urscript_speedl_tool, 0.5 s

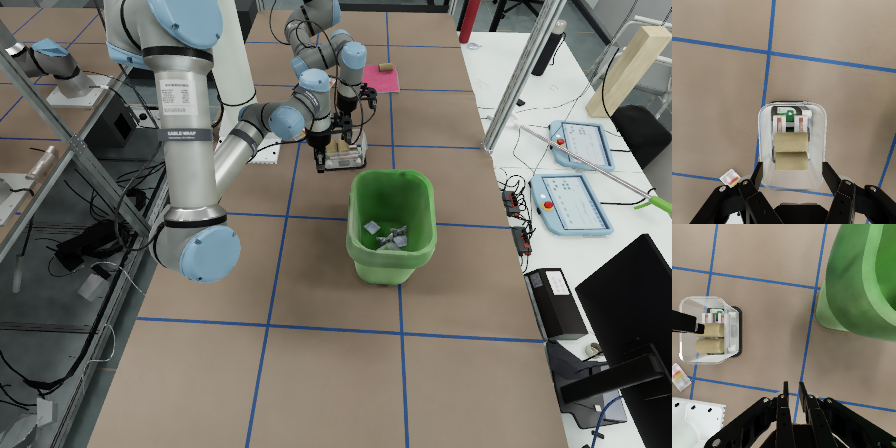R -57 816 786, 0 100 0, 9 0 -100, 20. L 18 880 1034, -11 99 0, 8 1 -100, 88. Camera 1021, -1 82 57, 100 1 0

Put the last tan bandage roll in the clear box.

speedl(in_tool([0.000, 0.000, 0.000, 0.00, 0.00, 0.00]), a=5) # right
rq_move(196) # right
speedl(in_tool([0.001, 0.000, 0.000, 0.00, 0.00, 0.00]), a=5) # left
rq_move(0) # left
